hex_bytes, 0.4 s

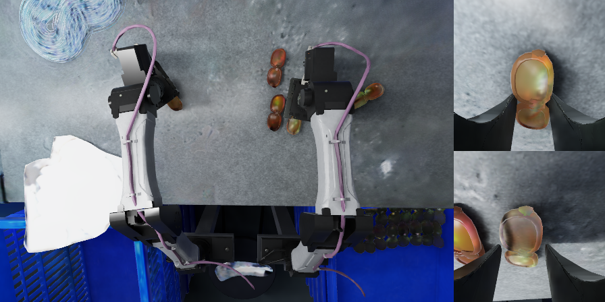R 149 741 -20, 0 100 -1, 99 0 -17, 48. L -225 746 38, -13 97 21, 83 -1 56, 34. Camera 761, -7 98 -17, 100 7 0

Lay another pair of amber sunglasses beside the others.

7F18086B17F67E98007158437F86A981B7DB7F0FFF
